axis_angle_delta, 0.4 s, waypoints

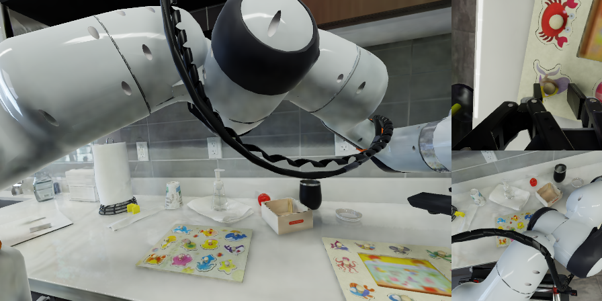R 463 -603 29, -20 -6 -98, 91 35 -21, 30. Camera -8 -313 352, 88 46 -11, 46 -89 -7

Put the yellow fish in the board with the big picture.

position: -0.1 0.1 2.9; rotation: 0.21 -0.97 0.12 1.1; gripper: 7.0
